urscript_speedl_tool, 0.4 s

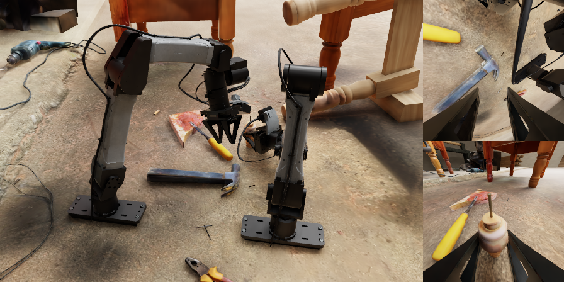R 123 639 972, -64 21 74, 76 1 66, 42. L 34 561 827, 18 92 -35, 71 -37 -61, 48. Camera 697, -1 57 82, 100 1 0

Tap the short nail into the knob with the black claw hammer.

speedl(in_tool([0.000, 0.000, 0.000, 0.00, 0.00, 0.00]), a=5) # right
rq_move(255) # right
speedl(in_tool([-0.073, -0.005, 0.006, 0.51, -0.10, 1.18]), a=5) # left
rq_move(89) # left
